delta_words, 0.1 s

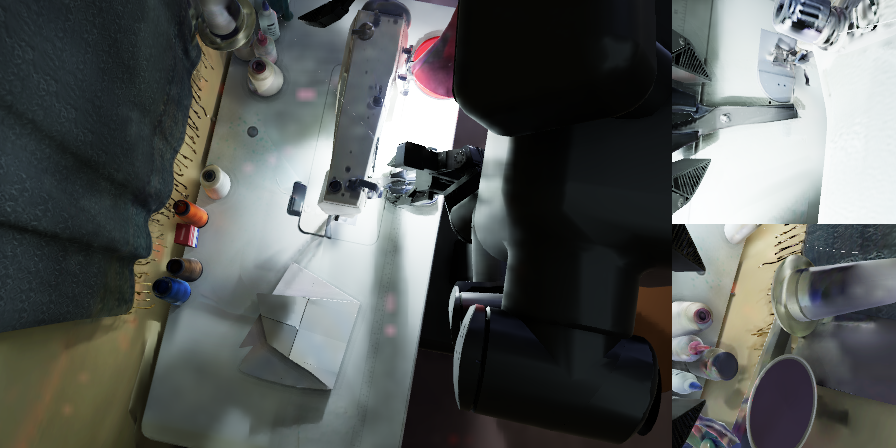R -78 883 556, -80 59 -10, -11 1 99, 103. L 121 1130 270, -54 84 6, 11 -1 99, 70. Camera 1141, 0 99 15, 100 0 0

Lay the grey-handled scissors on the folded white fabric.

L down 4 tipaway 0 open 1
